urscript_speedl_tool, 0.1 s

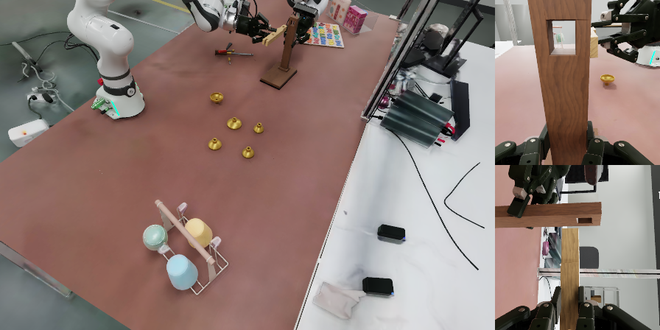R 160 604 1197, 98 9 -18, 9 -100 -2, 22. L 258 694 1281, -53 31 -79, -83 0 56, 42. Camera 859, 6 80 59, 100 -7 0

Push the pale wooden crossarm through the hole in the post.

speedl(in_tool([0.008, 0.011, 0.034, -0.10, -0.02, -0.02]), a=5) # right
rq_move(255) # right
speedl(in_tool([0.000, 0.000, 0.000, 0.00, 0.00, 0.00]), a=5) # left
rq_move(252) # left
